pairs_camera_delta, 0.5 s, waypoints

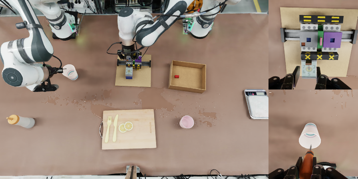R -440 -112 917, -1 -20 98, -100 7 0, 22. L -33 -181 1039, 1 50 87, 100 4 -3, 34. Camera 1056, -1 -34 -94

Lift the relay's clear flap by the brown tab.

R: position x=+3 y=-3 z=-7 rotation rx=+0.0 ry=+0.6 rz=+0.5 grip=-22 | L: position x=+0 y=+0 z=+0 grip=+1
